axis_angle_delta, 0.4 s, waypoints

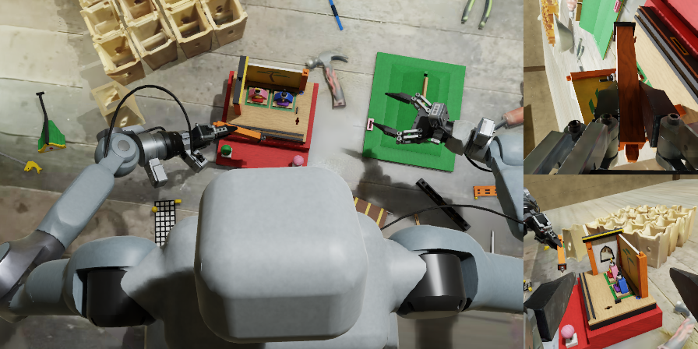R 369 -271 297, 43 88 -19, 89 -45 -9, 80. L 353 79 203, 28 -85 -45, -22 40 -89, 16. Camera 13 18 1544, 17 -1 -99, -3 -100 0

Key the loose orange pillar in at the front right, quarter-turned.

right position: 0.0 0.0 0.0; rotation: 0.98 0.11 -0.13 0.1; gripper: 8.0
left position: 1.3 -4.1 1.7; rotation: 0.24 -0.60 -0.76 27.4; gripper: 0.0
